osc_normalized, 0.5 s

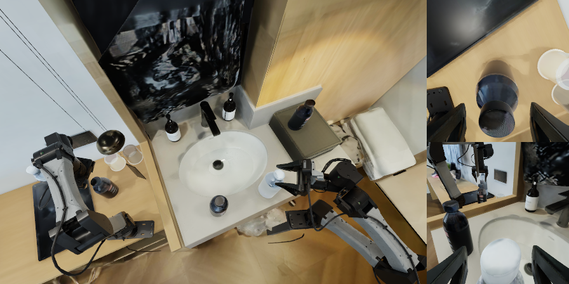R 112 -195 210, 25 96 -10, 97 -25 1, 61. L 180 528 98, 2 17 -99, 99 -17 -1, 60. Camera -102 46 889, 46 -3 -89, -6 -100 0

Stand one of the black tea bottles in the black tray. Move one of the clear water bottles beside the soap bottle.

[-0.002, 0.004, 0.001, -0.002, 0.006, -0.004, -0.22, 0.000, 0.000, 0.000, 0.000, 0.000, 0.000, -0.23]
